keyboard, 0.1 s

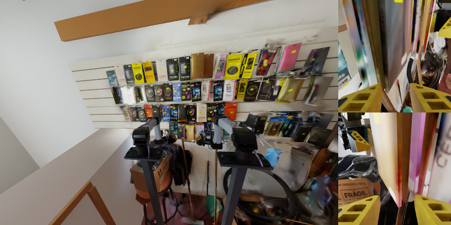R 222 644 832, -82 15 55, 56 1 83, 36. L 17 647 885, 96 14 25, 25 -1 -97, 30. Camera 694, -3 37 93, 100 8 0

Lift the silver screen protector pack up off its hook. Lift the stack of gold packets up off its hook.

L> x1
